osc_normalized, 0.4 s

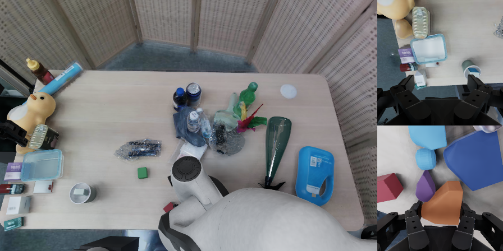R 211 -64 23, -23 -11 -97, 49 -87 -1, 54. L 348 447 280, -17 0 -98, -3 -100 0, 85. Camera 192 -26 854, 36 -1 -93, 3 -100 2

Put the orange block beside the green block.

[-0.030, -0.035, 0.247, -0.014, -0.014, 0.002, 0.67, 0.000, 0.000, 0.000, 0.000, 0.000, 0.000, -1.00]
